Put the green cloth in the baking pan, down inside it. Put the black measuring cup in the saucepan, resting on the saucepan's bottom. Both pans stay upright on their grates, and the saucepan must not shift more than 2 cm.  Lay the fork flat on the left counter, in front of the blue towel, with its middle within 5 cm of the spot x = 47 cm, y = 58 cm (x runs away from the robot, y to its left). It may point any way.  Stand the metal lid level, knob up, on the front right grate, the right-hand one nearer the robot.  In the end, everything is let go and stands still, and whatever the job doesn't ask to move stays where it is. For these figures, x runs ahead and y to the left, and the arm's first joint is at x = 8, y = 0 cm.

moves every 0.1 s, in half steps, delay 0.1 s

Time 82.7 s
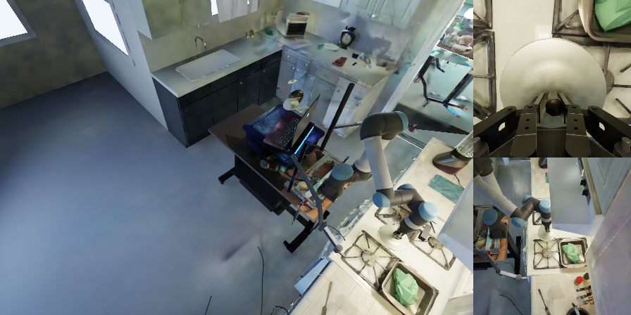C550 R721816369500600499430499429018

R378534419
R392548426
R434576456
R469592478
R496586500
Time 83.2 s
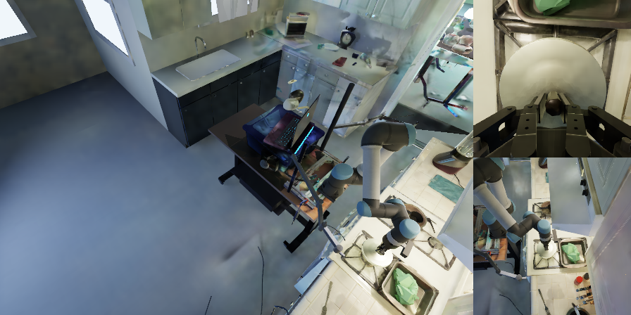C550 R698826353500600499430499429018

R498570502
R498548504
R498538504
R500522504
R500514504
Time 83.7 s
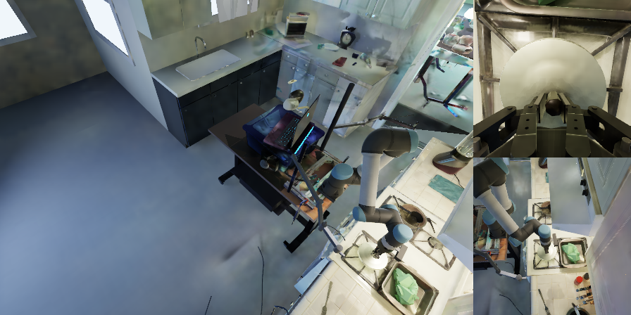C550 R698838352500600499430499429018

R500508504502500498527
R500508504502500498527
R500508504502500500527
R500504504502498500517
R500502504
